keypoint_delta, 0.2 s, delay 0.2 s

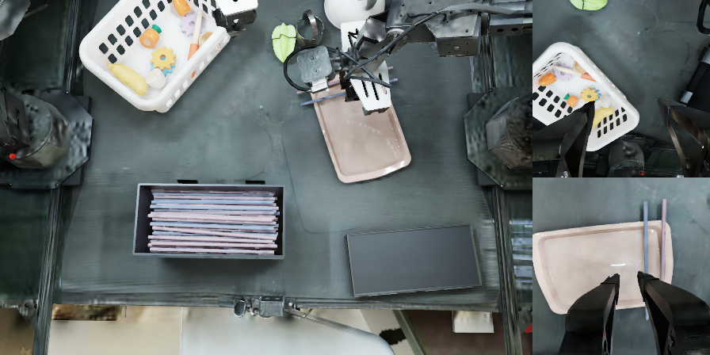R 124 728 308, -19 98 -3, -22 -1 98, 16. L -70 558 367, 0 100 1, 26 1 -97, 61. Camera 838, -3 98 21, 100 3 0

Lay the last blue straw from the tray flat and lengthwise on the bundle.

R524540530509501494506502503 L500500500499500504501500496
